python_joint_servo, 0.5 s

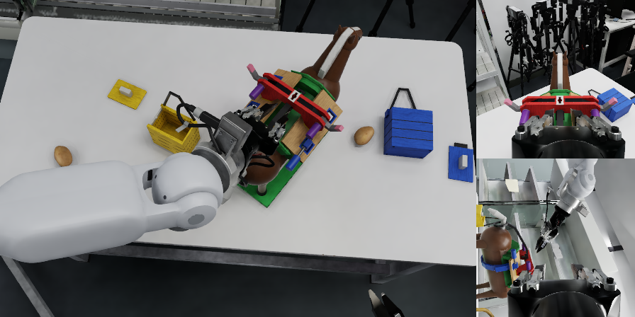R joints 30 -56 -108 131 -54 31 54, 248 -270 281, 82 51 28, -19 -21 96, 41. L joints -63 -63 83 -110 -135 11 -37, 569 -104 310, 70 -48 -54, -58 -82 -3, 25. Camera 184 -41 1081, 35 1 -94, 4 -100 0
right.servo_j([0.517, -0.973, -1.885, 2.289, -0.943, 0.537, 0.944])
right.gripper.move(0.041)
left.servo_j([-1.099, -1.099, 1.456, -1.914, -2.349, 0.192, -0.641])
left.gripper.move(0.025)

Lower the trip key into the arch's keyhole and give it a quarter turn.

right.servo_j([0.429, -0.889, -1.868, 2.301, -0.859, 0.518, 0.947])
right.gripper.move(0.042)
left.gripper.move(0.027)
